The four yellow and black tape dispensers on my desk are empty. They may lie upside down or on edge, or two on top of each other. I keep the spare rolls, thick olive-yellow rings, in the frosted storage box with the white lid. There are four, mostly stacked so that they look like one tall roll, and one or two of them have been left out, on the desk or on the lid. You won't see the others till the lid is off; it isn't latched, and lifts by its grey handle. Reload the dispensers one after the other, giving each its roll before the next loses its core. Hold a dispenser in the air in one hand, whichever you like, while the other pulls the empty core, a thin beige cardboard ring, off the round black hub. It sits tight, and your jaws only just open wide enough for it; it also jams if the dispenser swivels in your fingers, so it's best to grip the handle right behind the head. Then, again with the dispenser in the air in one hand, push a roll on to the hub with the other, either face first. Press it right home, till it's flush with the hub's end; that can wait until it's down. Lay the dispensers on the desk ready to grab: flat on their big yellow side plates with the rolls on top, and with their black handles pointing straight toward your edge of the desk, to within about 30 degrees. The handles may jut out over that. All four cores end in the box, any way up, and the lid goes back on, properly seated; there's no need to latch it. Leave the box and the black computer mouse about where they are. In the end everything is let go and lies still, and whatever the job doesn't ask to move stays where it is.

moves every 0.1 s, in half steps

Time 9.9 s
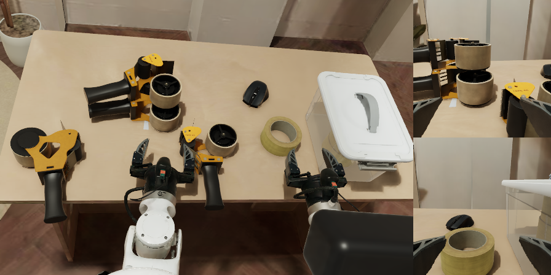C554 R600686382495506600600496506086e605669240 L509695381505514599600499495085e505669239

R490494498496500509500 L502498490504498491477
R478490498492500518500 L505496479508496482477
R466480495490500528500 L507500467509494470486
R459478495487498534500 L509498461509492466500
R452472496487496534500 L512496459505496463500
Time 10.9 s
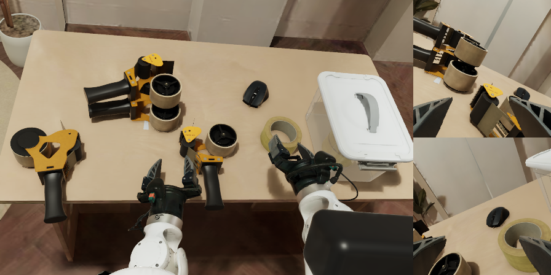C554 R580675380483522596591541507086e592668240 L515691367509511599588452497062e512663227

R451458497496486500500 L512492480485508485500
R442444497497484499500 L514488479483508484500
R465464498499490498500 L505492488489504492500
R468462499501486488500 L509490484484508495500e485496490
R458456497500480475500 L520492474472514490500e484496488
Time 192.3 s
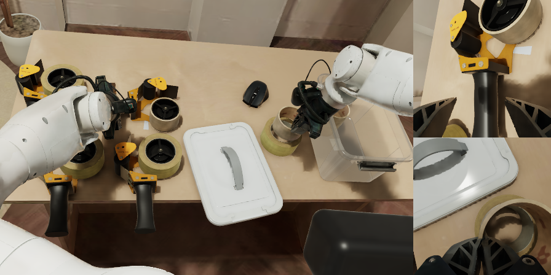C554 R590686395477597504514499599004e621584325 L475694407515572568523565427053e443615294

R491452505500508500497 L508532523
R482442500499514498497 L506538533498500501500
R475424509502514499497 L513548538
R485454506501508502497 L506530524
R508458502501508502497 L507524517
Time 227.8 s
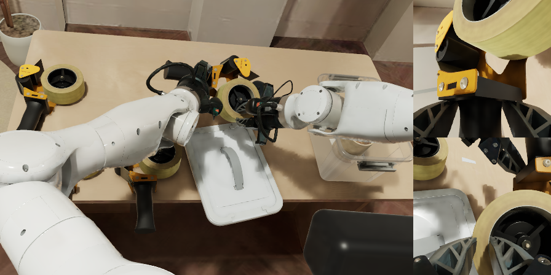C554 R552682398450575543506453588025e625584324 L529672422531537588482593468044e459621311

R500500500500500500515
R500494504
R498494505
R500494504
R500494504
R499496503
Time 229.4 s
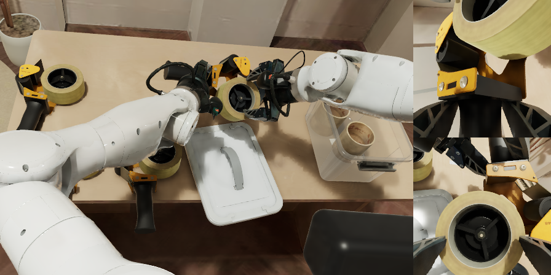C554 R555671407450577540505456590085e624581324 L529671422531537588482593468044e459621311

R488536504494498501500
R489534506
R488536502
R491526496
R494516492
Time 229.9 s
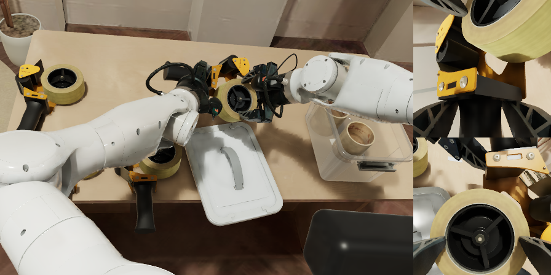C554 R554676410449577539505457590085e620586326 L529672422531537588482593467044e459621311

R497510490502500499500
R497510490507502501500
R498510488509502500500
R500512487509502500500 L502498499
R501512488 L504498498
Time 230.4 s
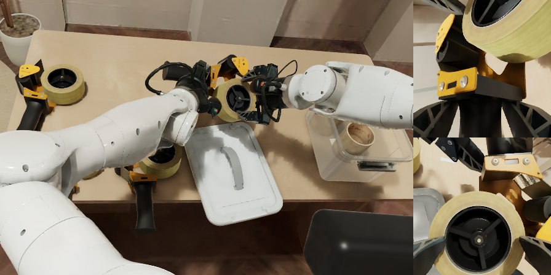C554 R553676410449572547508450586085e622584325 L528672422531537588482593467044e459621311

R501514488 L504498500
R506498481492498498500 L504496500
R511482474487496498500 L504496500
R510470472487496498500
R509468475488496499500 L490502503
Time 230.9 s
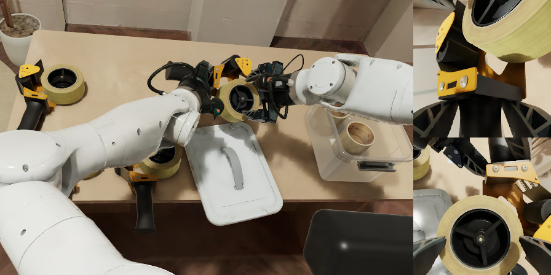C554 R555671406450576542505455589085e624581323 L530671422532536587482593468044e459621311

R503484480491496500500 L490504503
R502498490 L494504501
R497506490 L496502500
R495506491
R495506491
R497506490
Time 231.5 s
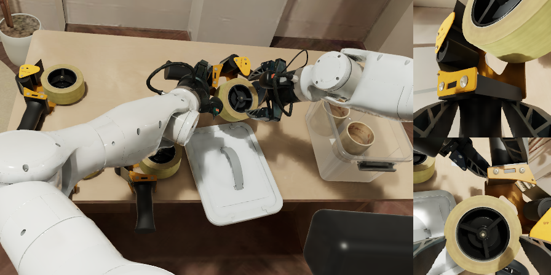C554 R556669405449577540505457590085e625579323 L529671422532536588482593468044e459621311

R496506493
R497504495
R499504498
hold
hold
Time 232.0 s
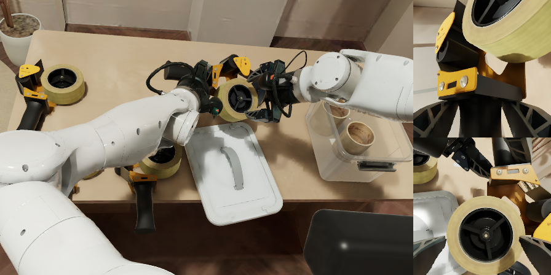C554 R556670405449577539504457590085e625579323 L529671422531537588482593468044e459621311

hold
hold
R498512510500498500500
R497524520501496502500
R498530522
R498528517499498498500
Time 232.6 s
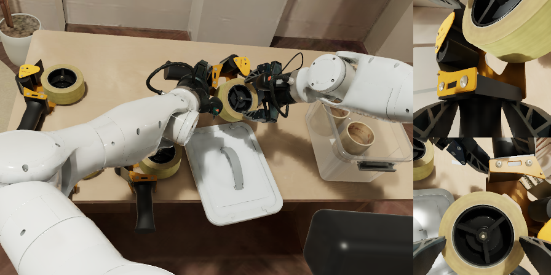C554 R555674408448577538503457590085e623583325 L529671422531537588482593468044e459621311

R494524514
R494520514
R497512506
R499504503
R501502502504502500500 L504498500
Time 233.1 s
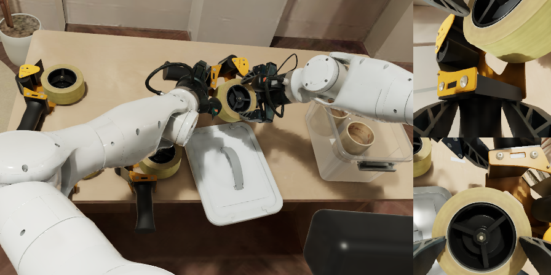C554 R554677410448577538502457590086e620586326 L528672422531537588482593467044e458621311

R503500501510502502500 L504498500
R504500498512504501500 L506496499
R504500498512504501500 L507496501
R504502498506502499500 L507496501
R504504498 L506496499
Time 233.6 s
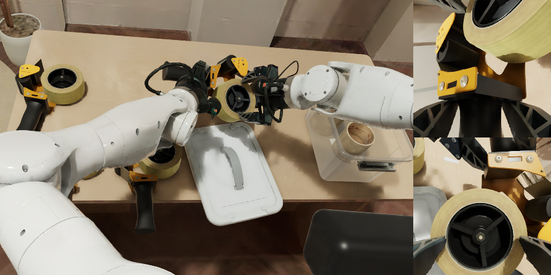C554 R554677410448573544505451587086e622585325 L528672422531537588482593467044e459621311

R509486491496500497500 L506496499
R514470484492498498500 L504496500
R515458481491496500500
R515456485491498500500 L487504505
R509472491 L489504501
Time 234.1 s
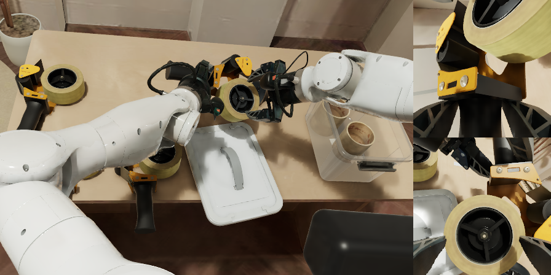C554 R557670406448576538503457590086e625580323 L530671422532536588482593468044e459621311

R502488499 L492504502
L496504500
L497504499
hold
hold
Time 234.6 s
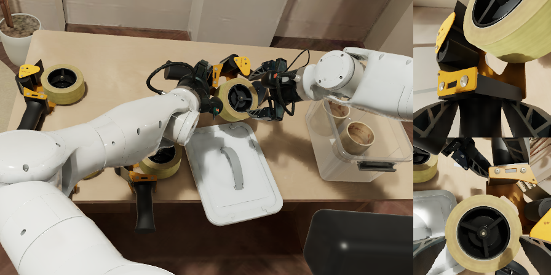C554 R557669406448576538503457590086e626579322 L529671422531536588482593468044e459621311

R518486495500504500471 L485510501499492494490
R536472490499508503471 L471516502497482490490
R532480479498522510483 L454522504497472486490
R519498463497532515500 L451522506498468483490
R501514447493532517500 L450526504495466482490
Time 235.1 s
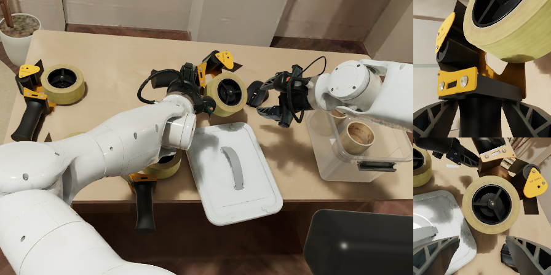C554 R563667400450573546522460589057e635577318 L519676423516536592499593463044e459626309

R496514450495532516500 L453526505495466482490
R492520450495532516500 L457524505497468481490
R491522448493534517500 L454526504497468481490
R491526448493534517500 L454526504495466482490
R490526451495532516500 L454524504495466482490
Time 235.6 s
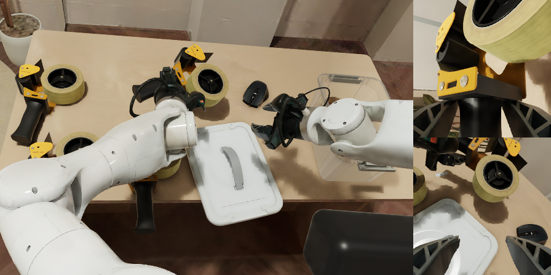C554 R562671390456568559555469577057e642581314 L506683424493540591526589463044e463634307

R488528452493532517500 L457522505498466483490
R486528453493534517500 L454524504496466484490
R486528453493534517500 L455526501495466482490
R486530453493532517500 L455522501497466481490
R485532456495534516500 L455524501496466484490
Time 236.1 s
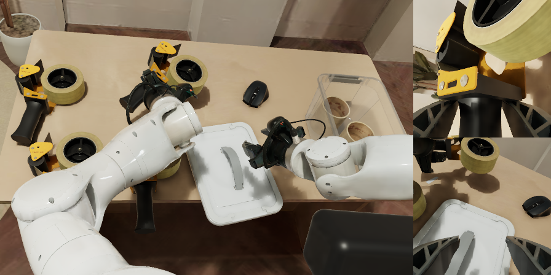C554 R560678379467565569581482556057e643590316 L493689424472546584549582471044e469641307

R484534457495534516500 L457526500496466484490
R483536459493532517500 L459524499495464482490
R484538466492532515500 L458524497495464482490
R484534479493528513500 L458524497496466484490
R485530492497522511500 L458526497496466484490
